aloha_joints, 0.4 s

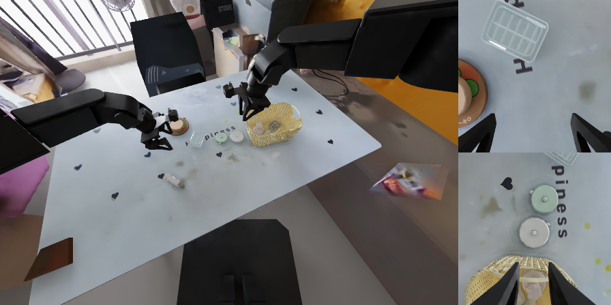R joints -84 19 104 -68 -65 55 39, 581 -22 126, -11 33 -94, 95 32 0, 27. L joints 58 -54 -78 85 56 -45 -48, 527 254 61, 6 -33 -94, -98 -19 0, 72. Torso joints 100. Base. Camera 217 24 502, 50 2 -87, -1 -100 -2
[1.010, -0.943, -1.359, 1.485, 0.983, -0.790, -0.838, 0.72, -1.464, 0.323, 1.812, -1.186, -1.128, 0.957, 0.687, 0.27, 0.100, 0.000, 0.000, 0.000]

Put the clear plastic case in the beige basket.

[1.005, -0.986, -1.359, 1.581, 0.859, -0.953, -0.751, 0.73, -1.427, 0.245, 1.824, -1.233, -1.265, 0.646, 0.816, 0.28, 0.100, 0.000, 0.000, 0.000]
